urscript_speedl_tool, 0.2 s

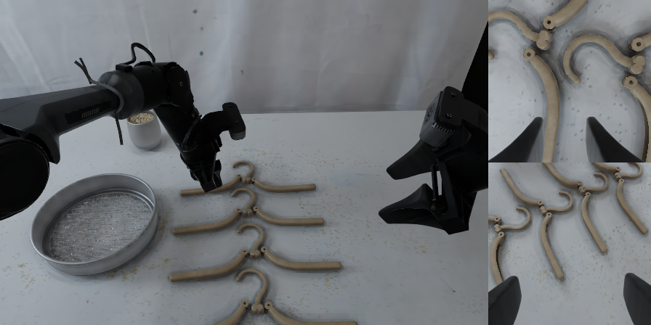R 193 301 303, -58 75 30, 41 -5 91, 78. L -61 423 469, 26 95 17, 26 10 -96, 29. Camera 485, 0 64 77, 100 1 0

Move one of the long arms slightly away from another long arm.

speedl(in_tool([0.000, 0.000, 0.000, 0.00, 0.00, 0.00]), a=5) # right
rq_move(50) # right
speedl(in_tool([-0.051, 0.111, -0.282, 0.03, 0.46, 0.22]), a=5) # left
rq_move(79) # left
